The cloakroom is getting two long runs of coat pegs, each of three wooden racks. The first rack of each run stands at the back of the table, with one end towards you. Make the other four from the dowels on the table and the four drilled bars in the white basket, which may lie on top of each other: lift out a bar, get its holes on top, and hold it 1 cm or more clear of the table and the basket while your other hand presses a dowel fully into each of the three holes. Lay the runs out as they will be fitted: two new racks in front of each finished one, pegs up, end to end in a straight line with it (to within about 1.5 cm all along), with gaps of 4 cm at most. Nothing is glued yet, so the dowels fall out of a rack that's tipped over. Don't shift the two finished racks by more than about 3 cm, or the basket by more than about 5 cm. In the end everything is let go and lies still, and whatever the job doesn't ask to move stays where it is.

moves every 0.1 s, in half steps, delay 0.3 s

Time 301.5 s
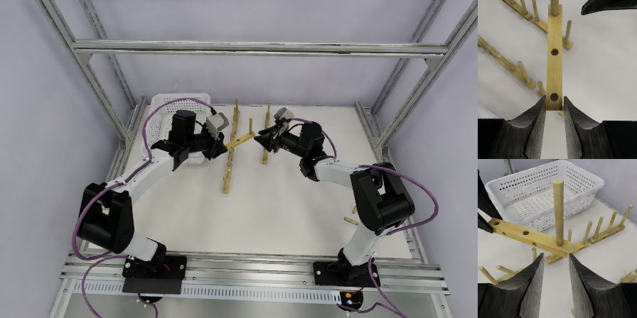C556 R517672397418502557557500582026 L487680390575546548555499416017

R560554447477494471500
R564560445474494467500
R573556439474496465500
R573560433472494463500
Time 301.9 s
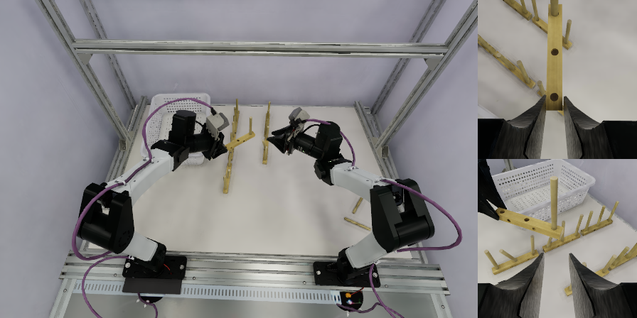C556 R526671392417508556556497583026 L487680390575546548555499416017

R567562435472494465500
R569558433470494463500
R571550433472492463500
R565538439476492467500
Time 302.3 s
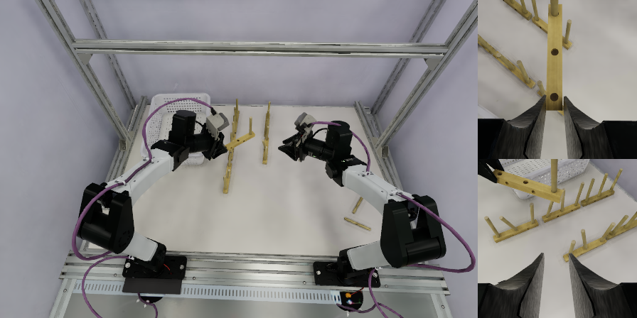C556 R537677385421527555556496583026 L487680390575546548555499416017

R569534437476492467500
R571538433476492467500
R567534435477492469500
R573534435476494467500
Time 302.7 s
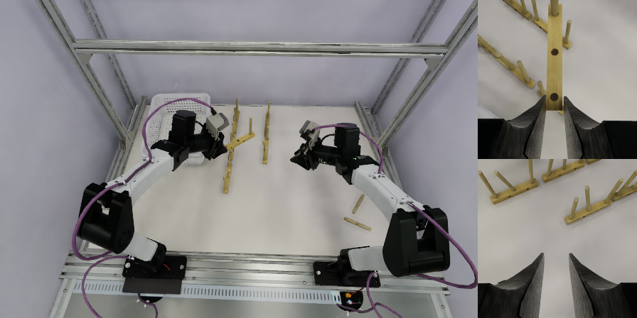C556 R545682379425543551555497584026 L487680390575546548555499416017

R575534430476494465500
R569530435478494467500
R573532433476496465500
R575532430476494465500
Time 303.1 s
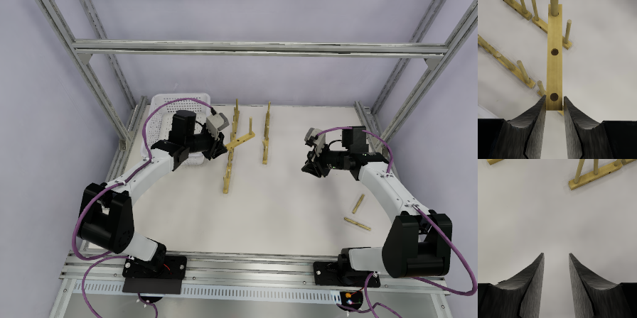C556 R555688373432559544553497585026 L487680390575546548555499416017

R571528435478496467500
R573532433476496467500
R575534430474496465500
R571530435476496467500
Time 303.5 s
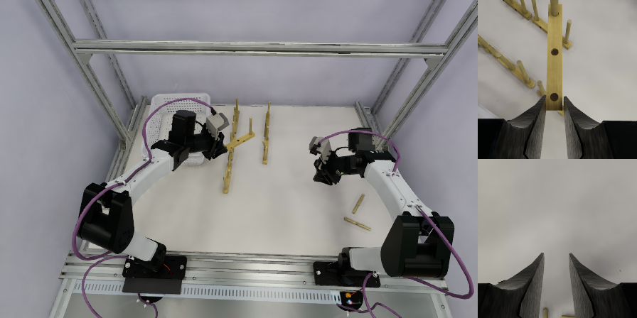C556 R566693365444574536551497586026 L487680390575546548555499416017

R573534433474496467500
R575536428472496467500
R571538429473496469500
R573544423470496467500
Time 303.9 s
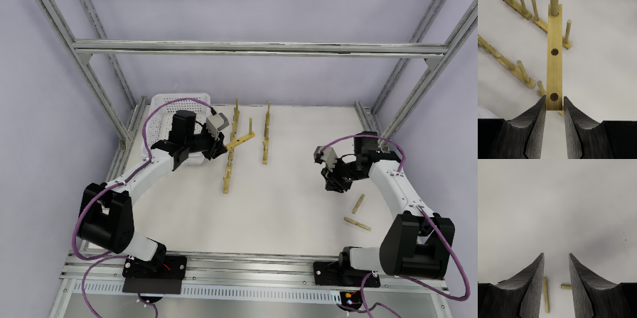C556 R575698359455584530550496587026 L487680390575546548555499416017

R572552417466496468500
R566554415467496470500
R568552417467496470500
R562548421467496472500
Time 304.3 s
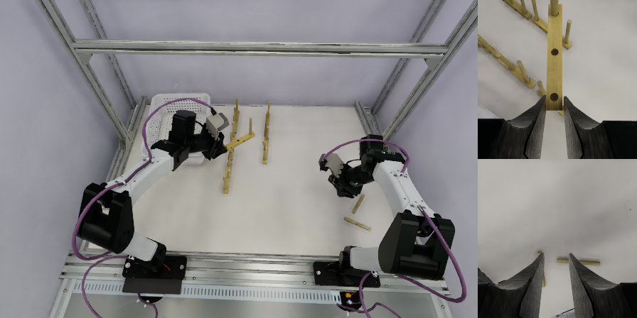C556 R586702353471593523548494587026 L487680390575546548555499416017

R559544425469498475500
R545536434473498481500
R537532440475498485500
R530528447477498487500
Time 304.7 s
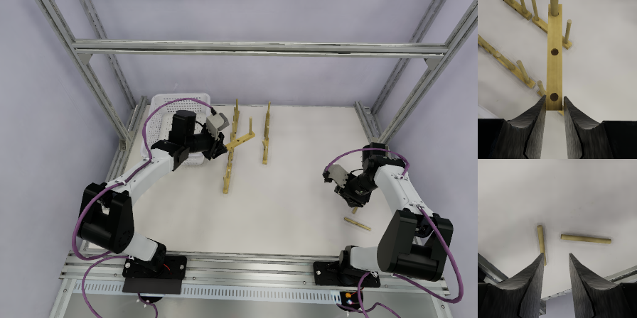C556 R595707347483597515547494588026 L487680390575546548555499416017

R526526451479498489500
R522526453480498491500
R518526455480500493500
R514522457482500495500
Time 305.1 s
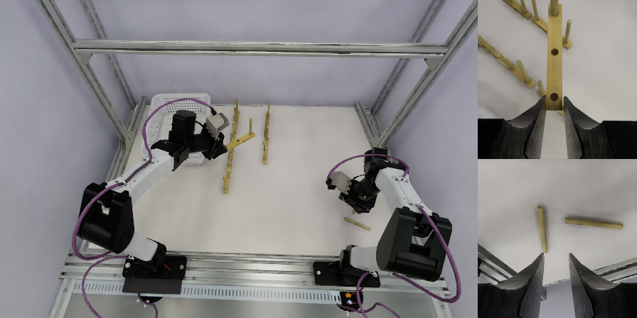C556 R601710343492599509546495588026 L487680390575546548555499416017

R512522457482500497500
R512522455482500497500
R512520455482500497500
R506518460482500499500
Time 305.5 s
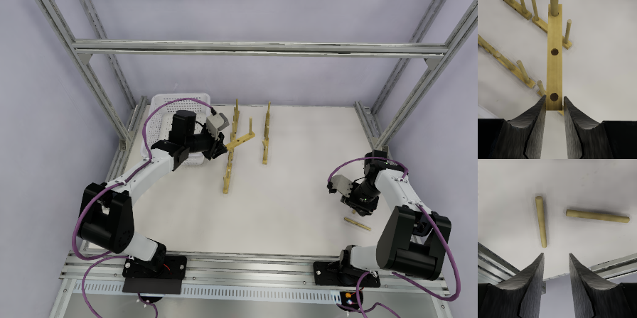C556 R604712341498600507546495589026 L487680390575546548555499416017

R502516462484500501500
R498514464484500503500
R496514464484500505500
R496514464484502505500
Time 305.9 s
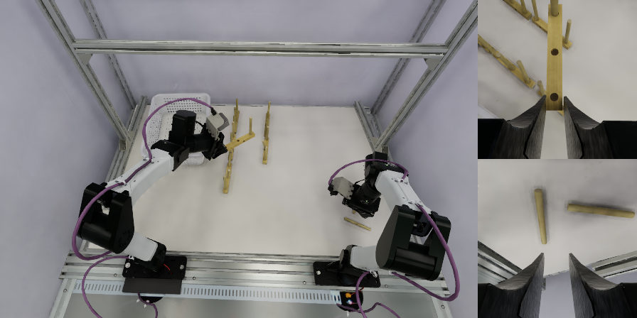C556 R606713340501600505545495589026 L487680390575546548555499416017

R496514464484502505500
R497512468486502505500
R495508474490500502500
R495504482492500502500
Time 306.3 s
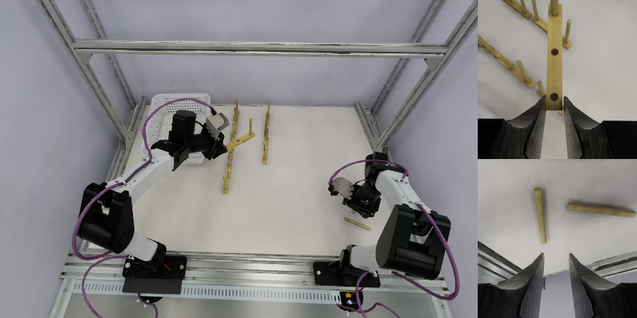C556 R606713339501600504546496589026 L487680390575546548555499416017

R498500490
R498498496
hold
hold
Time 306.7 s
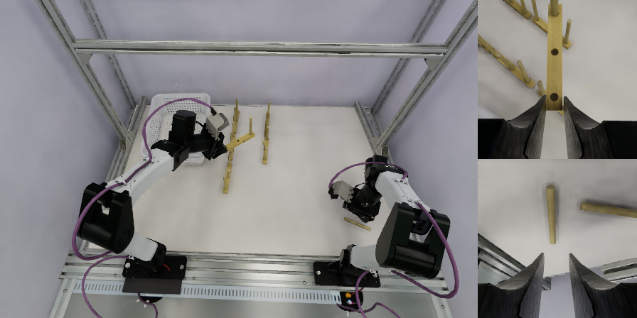C556 R605714336499600499546501589026 L487680390575546548555499416017

R500498504
R502498504
R502498504
R500498504
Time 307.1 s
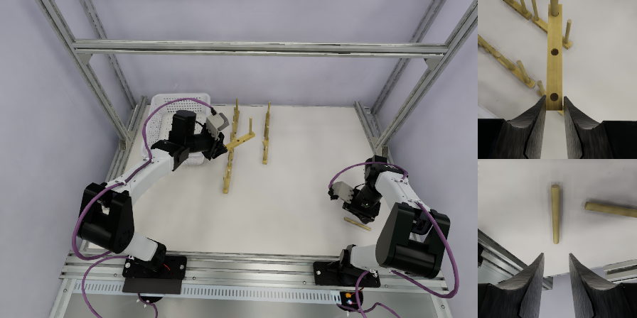C556 R605715335499600498546502589026 L487680390575546548555499416017

R502498504
R502498504
R502498504
R502514504
R502530502
R504542502
R504550498
R504546498
R504536504
R504530506
R504526504
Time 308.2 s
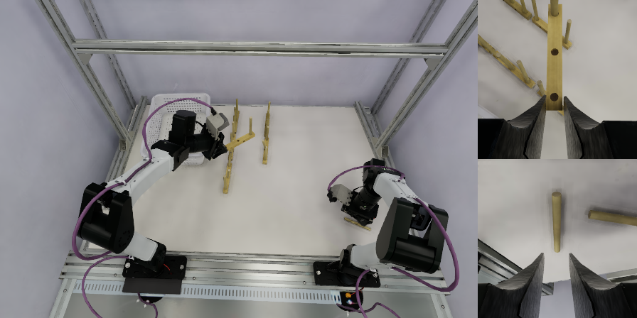C556 R605719335499600497546503589026 L487680390575546548555499416017

R502528500
R502528498
R502528498
R502522500
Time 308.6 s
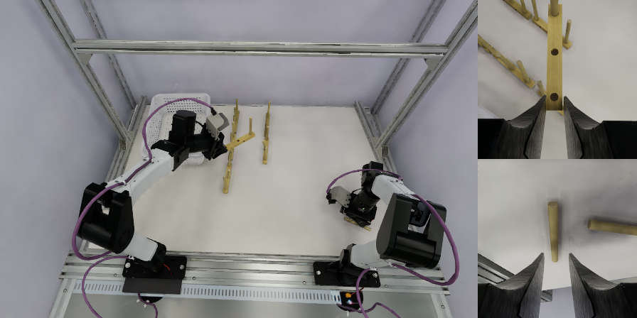C556 R606724335499600498546502589026 L487680390575546548555499416017

R502514500
R502510498
R500508496
R500508496
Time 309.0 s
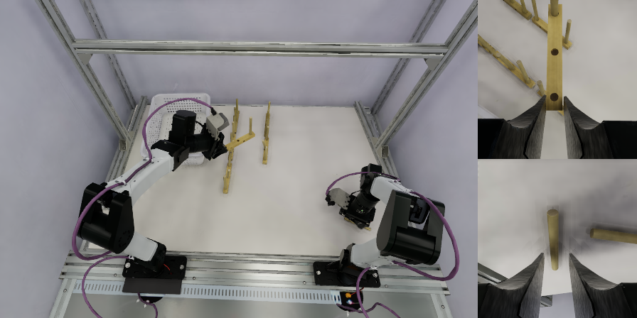C556 R606726336499600499546502589026 L487680390575546548555499416017

R500508494
R500506496
hold
hold
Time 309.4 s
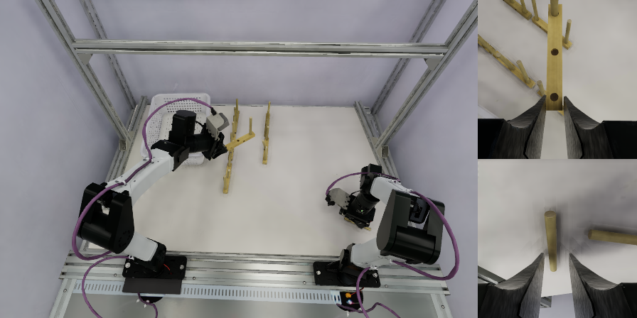C556 R606727335499600499546501589026 L487680390575546548555499416017

hold
R500500500500500500474
R500500498500500500474
R498500496500500500484
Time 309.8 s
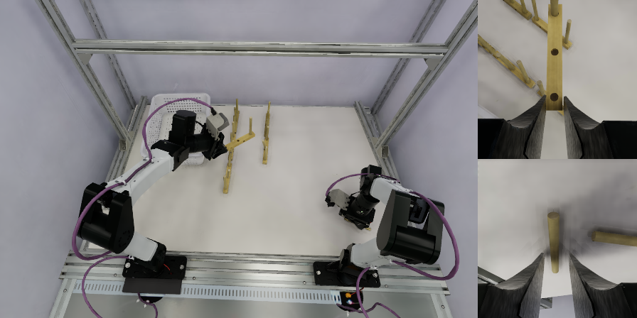C556 R606727335499600499546502589026 L487680390575546548555499416017

R498500496500500500493
R498500496500500500493
R498500496500500500493
R498500496
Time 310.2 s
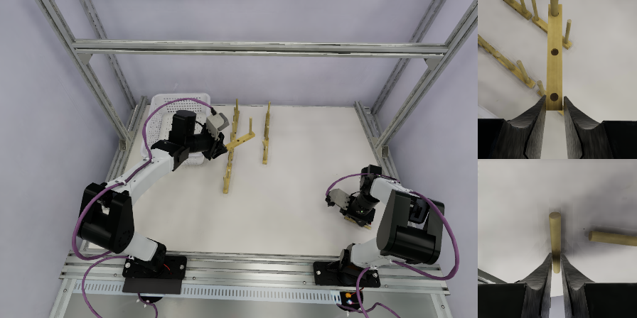C556 R606727336500600500546500589008 L487680390575546548555499416017

R498500496
R498500496
R498500496
R498484496
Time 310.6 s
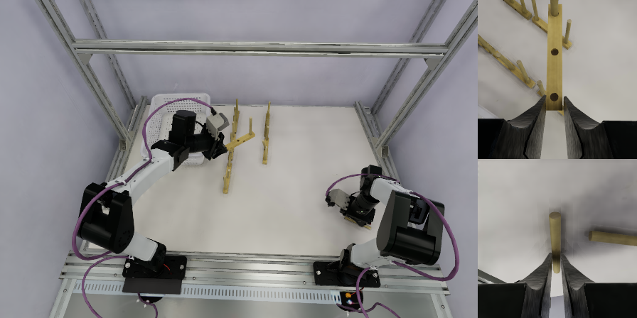C556 R606727336500600500546500589008 L487680390575546548555499416017

R498470496
R492434498498500506493
R490400510504502508493
R475382531513506521493
R458382540518508535493
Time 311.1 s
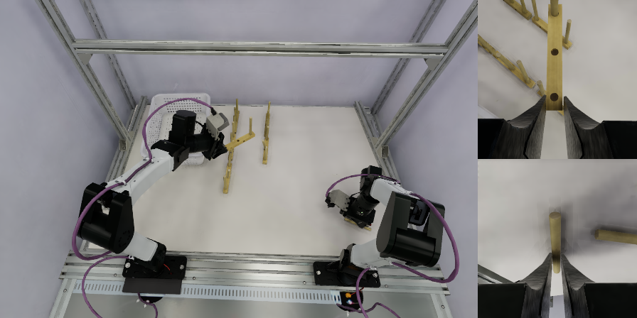C556 R605726333499600497546503589008 L487680390575546548555499416017

R437398533518512549493
R427408527517512555493
R421410530519514559493
R420406536521514559493
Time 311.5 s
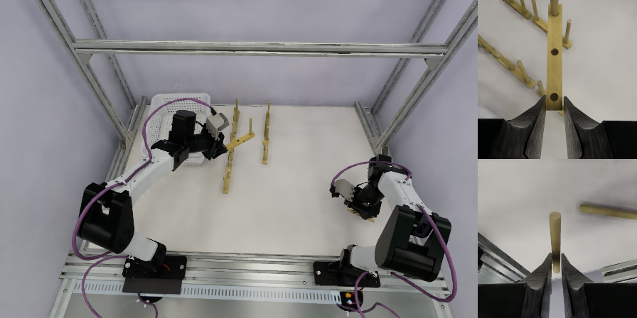C556 R604712337492600504547501588008 L487680390575546548555499416017

R418402542523516561493
R418400544525516561493
R418398544525516563493
R418396544525516563493
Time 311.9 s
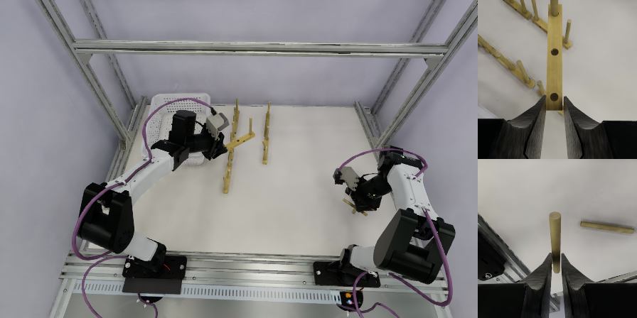C556 R594700341466593512551508586008 L487680390575546548555499416017

R416394546525516563493
R412392548525516563493
R402392555525518565493
R395390559527518565493
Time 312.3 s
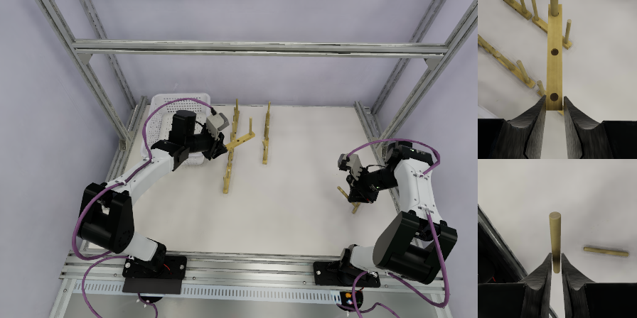C556 R584689345445581522553514584008 L487680390575546548555499416017

R391398565527514559493
R393408567526512553493
R399422567524512549493
R426442553516510539493
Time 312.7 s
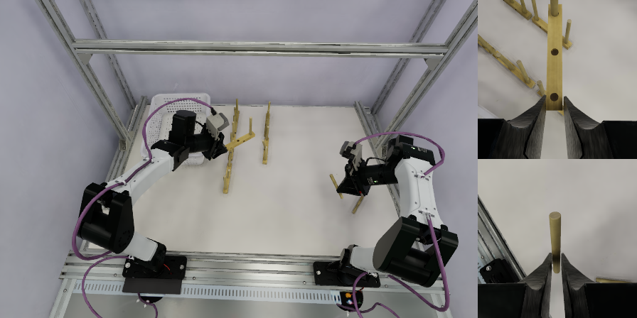C556 R574680349431566531556521580008 L487680390575546548555499416017

R428442555518510535493
R425440562518508533493
R411440562520506535493
R428440553519504529493
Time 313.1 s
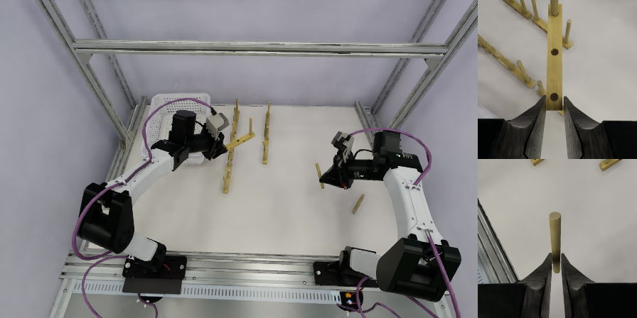C556 R560674356423550539556526578008 L487680390575546548555499416017

R433436559521508529493
R431434563523510529493
R415436566523508529493
R433438557521508525493
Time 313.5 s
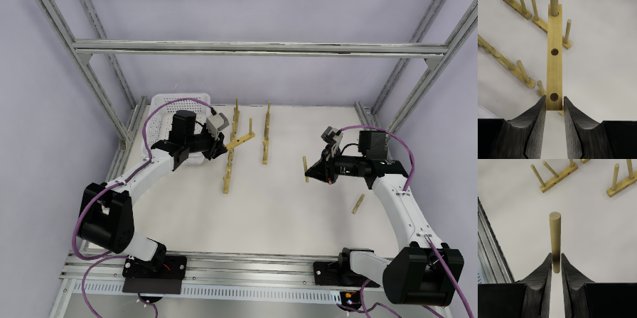C556 R549672360418540541555531578008 L487680390575546548555499416017

R435432563523510525493
R433436567521512527493
R417442566521510529493
R432446555519510525493
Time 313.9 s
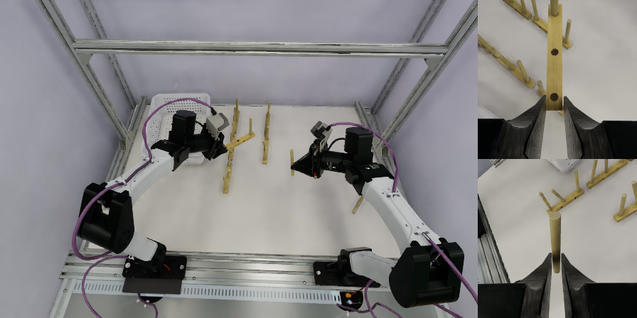C556 R539669365416530544553533578008 L487680390575546548555499416017

R435438559521512527493
R433430561525512529493
R417428564526512533493
R432436553523508529493
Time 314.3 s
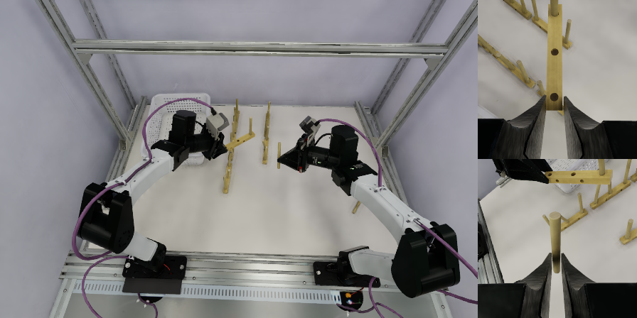C556 R529668370415524546552535578008 L487680390575546548555499416017

R435432559525510531493
R437426565528510535493
R433426563530508535493
R429426571532504537493
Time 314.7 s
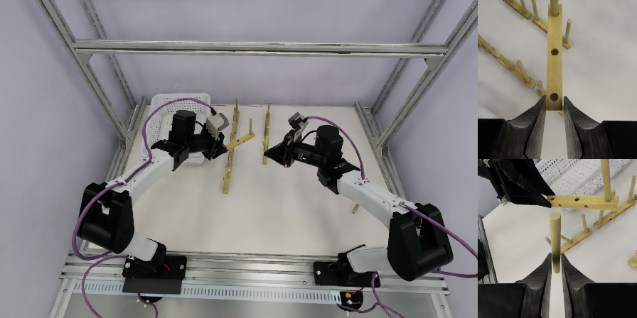C556 R518668377415515550552537577008 L487680390575546548555499416017

R434412579536504538493
R449400568538504536493
R453404560536504534493
R458410550535502530493
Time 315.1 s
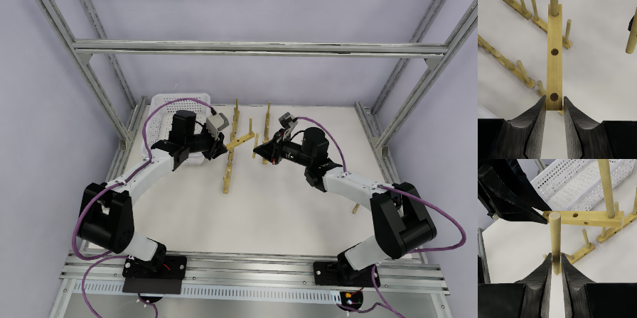C556 R510671384415507552550540577008 L487680390575546548555499416017

R456414550533502528493
R466422540529502525493
R475434527523504517493
R479438519521506513493
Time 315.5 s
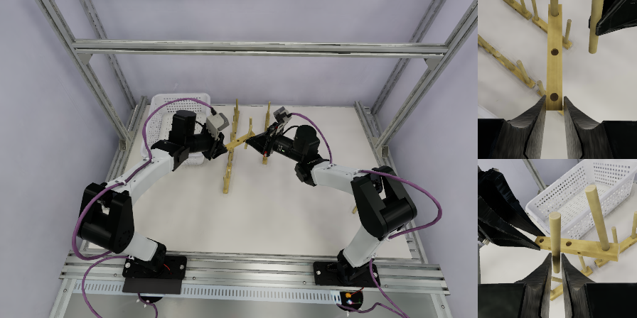C556 R505670391416498553549539578008 L487680390575546548555499416017

R481444519519506511493
R481450519516506509493
R483456521514506507493
R483460523514508505493
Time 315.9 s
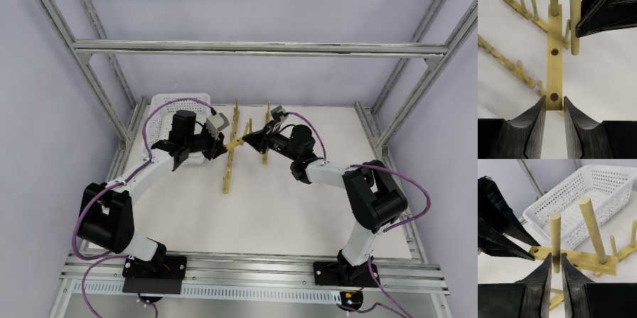C556 R502670394417496555549539578008 L487680390575546548555499416017

R483462521512508503493
R483464521512508501493
R485460519514506503493
R487454519516504505493
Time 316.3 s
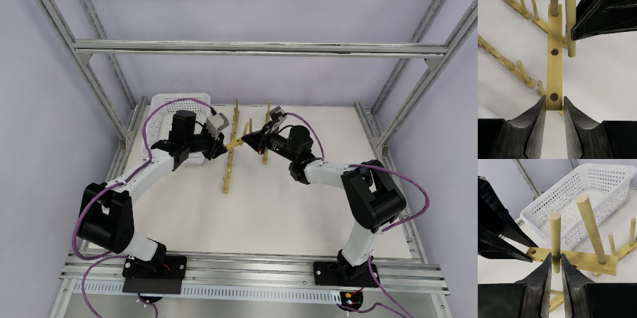C556 R502672395418498557552540576008 L487680390575546548555499416017

R487448517518502507493
R485446515518500507493
R485446515518500507493
R485446515518500509493
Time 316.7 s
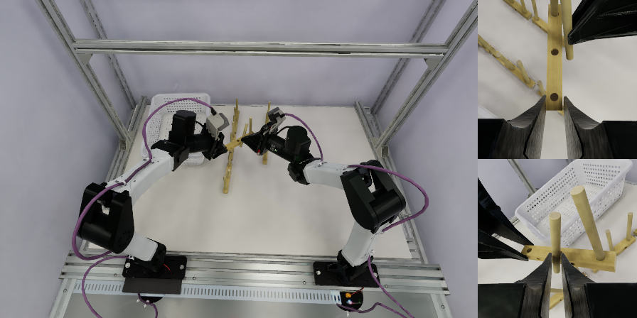C556 R502674395419500559554540574008 L487680390575546548555499416017

R487450513516500507493
R492464508512500507493
R496474506510502506493
R500482504508502504493
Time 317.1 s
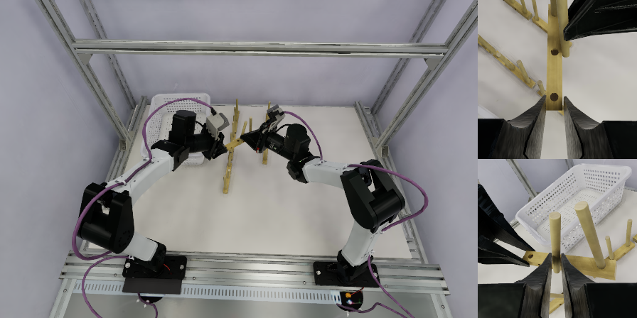C556 R501670396419498559554538575008 L487680390574546549555499417017

R500496500
hold
R500508498
R500508498
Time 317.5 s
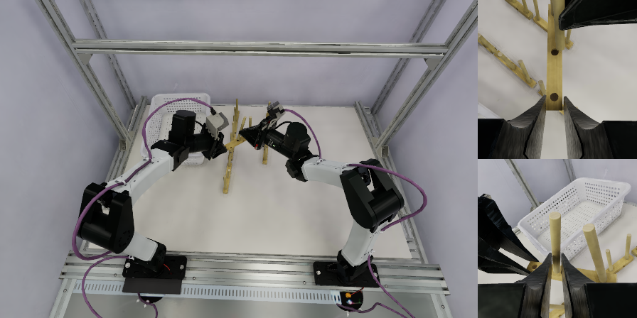C556 R500666397420492559553535577008 L487680390574546548555499416017

R500508498
R502508498
R500508498
R500508498
R500508498
R502508498
R500512500494502498493
R500516502492504498493
R498520502492506496493
R496524502492506494493
R498520502494506496493
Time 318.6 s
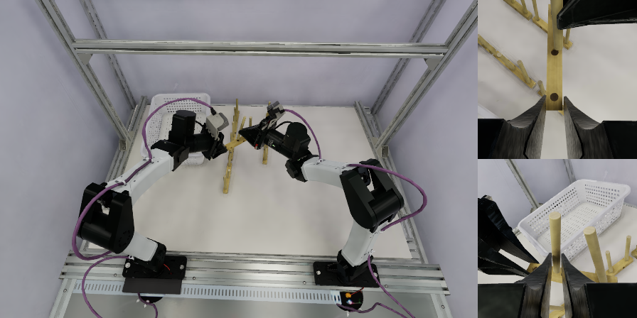C556 R500666397420492559554535577008 L487680390574546548555499416017

R500522502494506494493
R500522504494506494493
R502524504494506492493
R500524502494506492493
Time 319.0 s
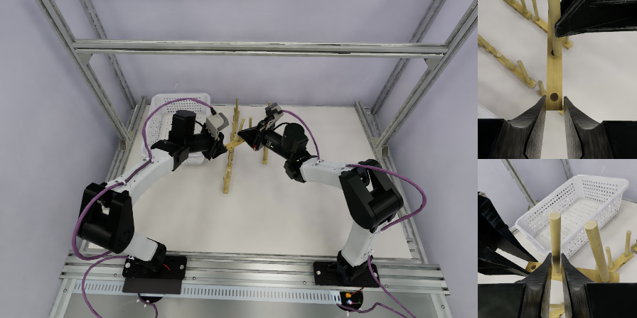C556 R499668397421495562556536575008 L487680390574546548555499416017

R502518502494506494493
R502514502496504496493
R502512502
R502510500
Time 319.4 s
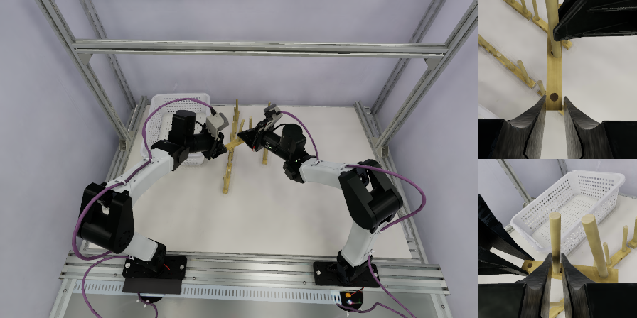C556 R499670398423498564559536573008 L487680390574547548555499416017

R502510500 L500496502
R502510500 L500496502
R502508500
R502508500
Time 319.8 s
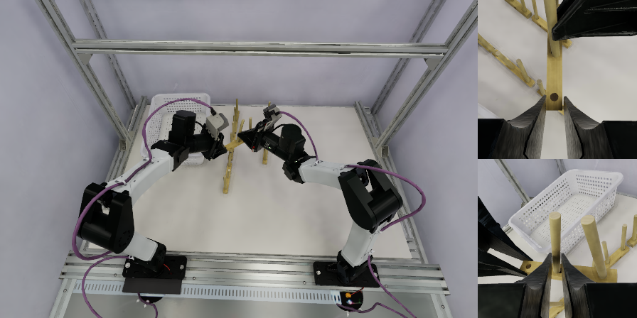C556 R499671398423499564560536572008 L487681390574547548555499416017

R502508500 L502496502
R502508500 L502496502
R502508500 L502496502
R502506500 L500496504
R502506500 L500496504
R502506500 L500496504
R502506500 L502494502
R500504500 L500494504
R500504500 L500494504
R500504500 L500494504
R500504500 L500494502
R500504500 L500494502
R500504500 L500494502
R500504500 L500494502
R500504500 L502494502
R500504500 L500494502
R500504500502502498493 L500496502
R500504502504504496493 L500496502
R502504504508504492493 L500496502
R502504504512502489493 L500496502
R502502502512500489493 L500496502
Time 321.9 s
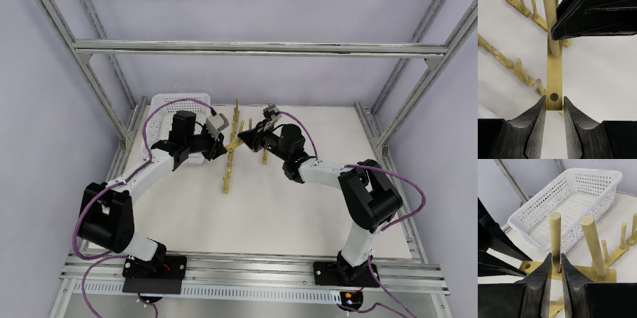C556 R499671398424499565560536572008 L487681390574547547555498416017

R502498504514500489493
R500498500519496487493
R498500496525494483493 L500496502
R496500494529490479493
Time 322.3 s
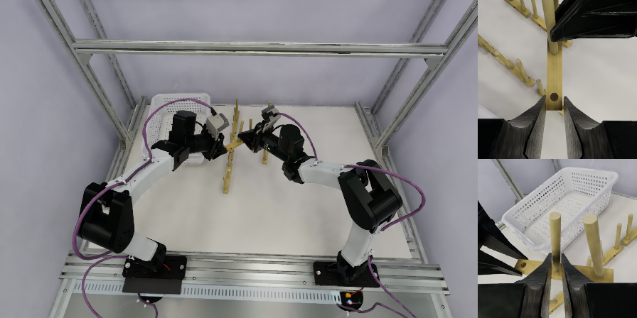C556 R499672398424500565562530573008 L487681390574547548555498416017

R494500490531486477493
R493500488533484476493
R491500486533484476493
R493500488523488483493
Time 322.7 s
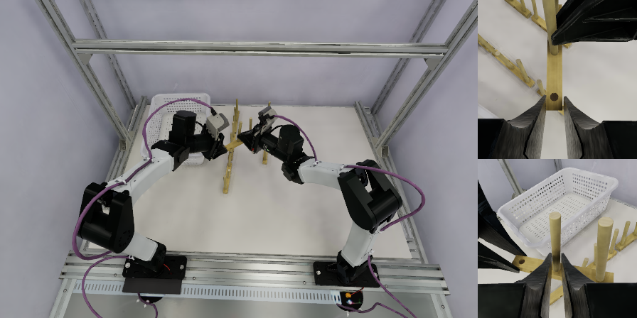C556 R498672397422500562561518577008 L487681390574547548555499416017

R496500492514492489493
R496500494506494496493
R498500494
R498500496
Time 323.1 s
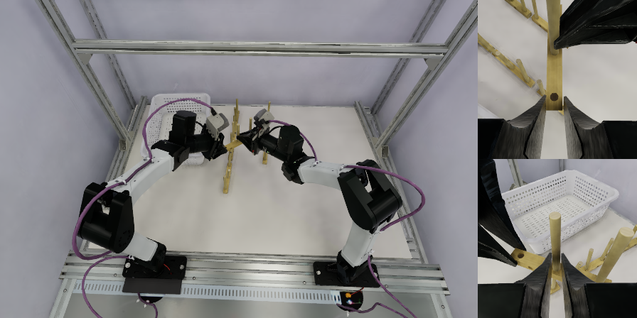C556 R497672396418500557557501582008 L487681390574547548555499416017

hold
R500500498500498500519
R500500498500498500519
R500500498500498500517
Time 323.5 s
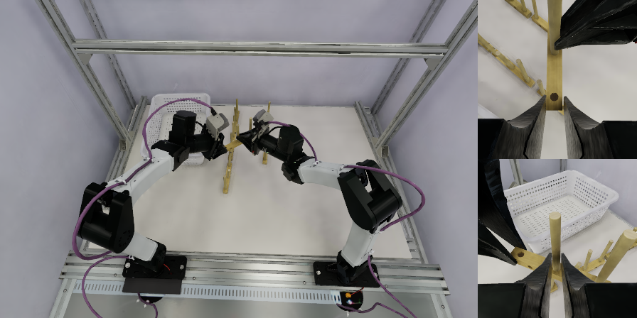C556 R497672396417500556556499583008 L487681390574547548555499416017

R498486500504500504500 L498504496
R498480500506500506500 L498508492
R498480500506500506500 L498508492
R498480500506500506500 L500506492
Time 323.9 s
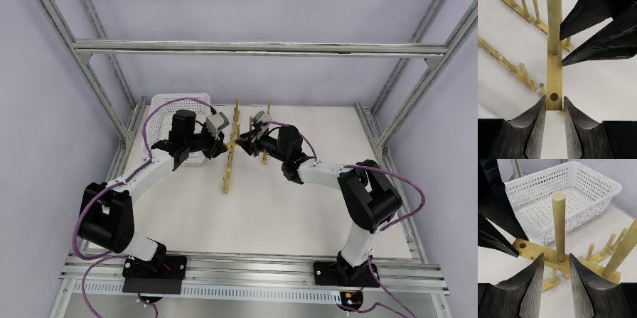C556 R497675396417504556556500583026 L488680391575545549555500416017

R498480500506500506500 L498506494
R498482500506500506500 L498508494
R506488494504500504500 L498506494
R516494489 L500504494
R539496472 L500502496
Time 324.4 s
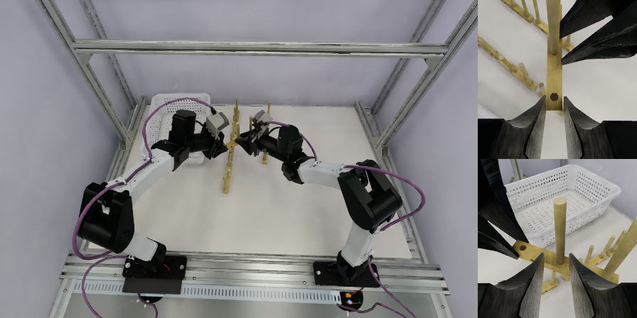C556 R497674396417502556556499583026 L488680391575545549555500416017

R562484459
R554468465
R565466469498506504500 L500494504
R567476471490510502500 L502494502
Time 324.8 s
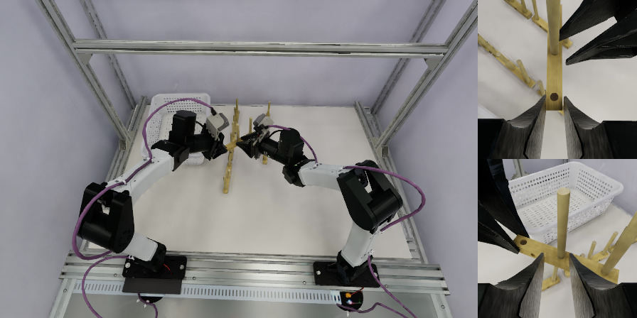C556 R500677392417503555555500583026 L487681390574547547555498416017

R574498465482512499500 L502494502
R583512468470520497500 L502494502
R585522474462526496500 L500496504
R587538474452530494500 L500496504
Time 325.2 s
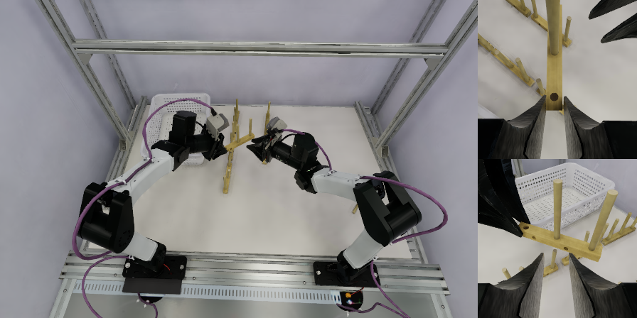C556 R511673388419503558558501581026 L487681390574547548555498416017

R593550478446534492500 L502496502
R597556478444536493500 L502496502
R599562475442538491500
R599566469440538491500
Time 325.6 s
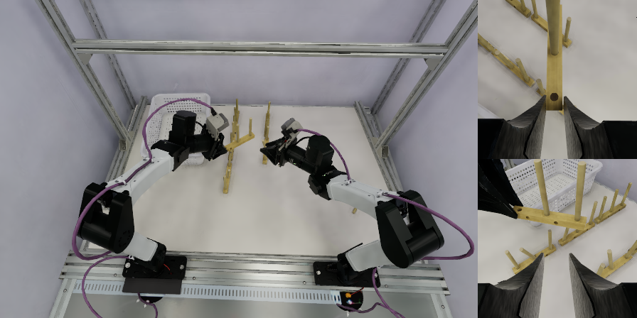C556 R522673384425512566567511574026 L487681390574547548555498416017

R599566467440538491500
R599564465440538491500
R597558466442538493500
R595548466444536493500
